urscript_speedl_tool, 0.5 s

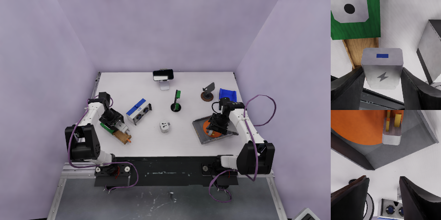R 269 837 405, -5 100 7, -39 5 -92, 43. L -282 872 421, 5 99 11, 58 -12 81, 48. Camera 951, 0 85 52, 100 0 0

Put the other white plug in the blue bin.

speedl(in_tool([0.012, 0.006, 0.018, -0.06, 0.00, 0.05]), a=5) # right
rq_move(129) # right
speedl(in_tool([0.001, -0.008, 0.009, 0.06, -0.03, 0.03]), a=5) # left
rq_move(241) # left
